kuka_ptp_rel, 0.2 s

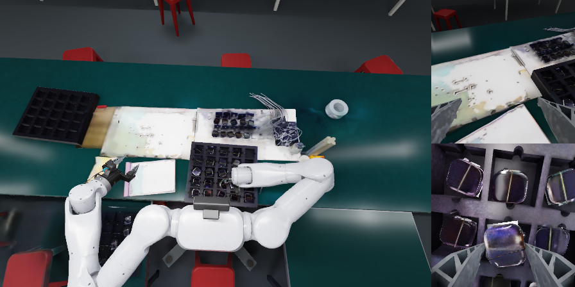R joints 4 -40 -41 -134 51 58 10, 201 -124 89, -1 4 -100, 99 11 -1, 42. L joints -1 55 6 -127 -63 24 -45, 247 403 316, 75 -32 -59, -37 -93 3, 83. Camera 41 -3 1231, 33 0 -94, 4 -100 1

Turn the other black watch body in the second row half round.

R: PTP_REL {A1 -8.17, A2 4.48, A3 8.36, A4 -0.30, A5 25.76, A6 -3.26, A7 -23.29}
R: GRIP(32.1)
